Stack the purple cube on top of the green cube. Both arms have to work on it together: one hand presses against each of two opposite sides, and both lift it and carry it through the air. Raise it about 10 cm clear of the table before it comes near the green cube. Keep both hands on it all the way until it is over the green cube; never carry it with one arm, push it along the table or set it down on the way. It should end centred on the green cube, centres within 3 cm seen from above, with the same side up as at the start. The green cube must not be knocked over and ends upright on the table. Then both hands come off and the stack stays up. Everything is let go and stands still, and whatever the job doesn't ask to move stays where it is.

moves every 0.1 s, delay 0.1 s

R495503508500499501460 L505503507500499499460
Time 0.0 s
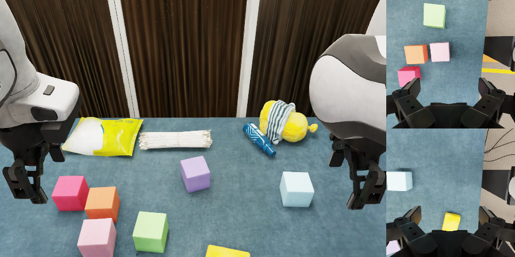C540 R565606335502600499498499400085e561519219 L437603339499600502499502400085e436520220

R489506516500498502460 L511507513499498498460
R478513532500497504460 L522514527499496495460
R468520545499495506460 L532521539498495493460
R459529560497494508462 L543531553497493492461
R453535571496492510472 L549538562495492491470
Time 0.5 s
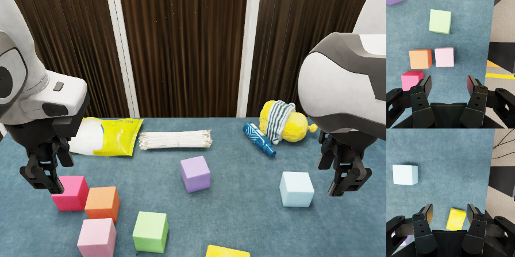C540 R558609344498600501501501400043e562516229 L443606346504600503502503400044e436517229

R450540578496491510482 L553543567495491490479
R449544581496491511491 L554547570494491489489
R450547582496491510500 L552550570494491489500
R450549581496491511500 L551551569494490489500
R451552580497491511500 L550554568495490489500
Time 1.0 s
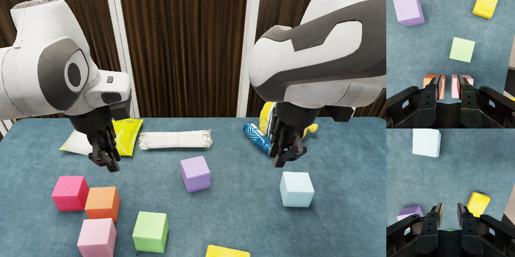C540 R542620367486599498510499401024e561513258 L460619365515599499511498401024e438512255

R451555579497491511500 L549556566495490489500
R453559576498491510500 L547561563496490489500
R454563574498491510500 L545564560496490489500
R460561564499492510500 L539562552496491490500
R466558556499493509500 L533558544497493491500
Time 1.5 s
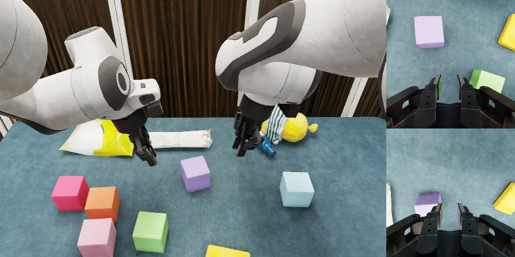C540 R526639391475597493520498402024e556521290 L475639385529596497521490403024e442518285

R475547543500494508500 L525546534498495493500
R482536534500495506500 L519535527499496494500
R489522523500497505500 L512521519500498496500
R493511515501498504500 L508510513501499497500
R495504509501499503500 L506504509
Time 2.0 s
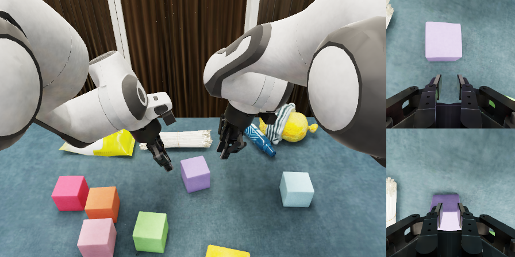C540 R519654403470595490526498403024e553533307 L482654394535594495526485405024e444527301

R496501506501499503500 L505502506
R497501504 L504502505
R497502503 L504503504
R498503502 L503503503
R499504502 L502503502
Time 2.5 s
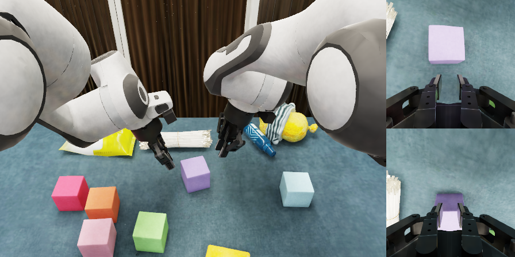C540 R518653405468594491527500404024e554534309 L483653395536593496526486405024e445527302

R499503502 L501503502
R499502501
hold
hold
hold
